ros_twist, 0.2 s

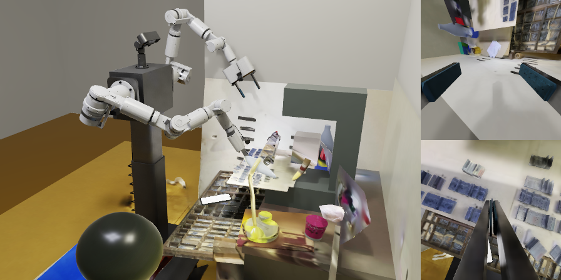R 546 41 21, 50 18 -85, 34 -94 0, 1. L 460 380 288, 56 -3 -83, -83 2 -56, 94. Camera 939 -1617 742, -32 88 -34, 94 34 0

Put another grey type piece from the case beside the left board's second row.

right_twist: {linear: {x: -0.003, y: 0.006, z: -0.008}, angular: {x: 0.00, y: 0.00, z: 0.00}}
right_gripper: {position: 0.000}
left_twist: {linear: {x: 0.000, y: 0.000, z: 0.000}, angular: {x: 0.00, y: 0.00, z: 0.00}}
left_gripper: {position: 0.094}
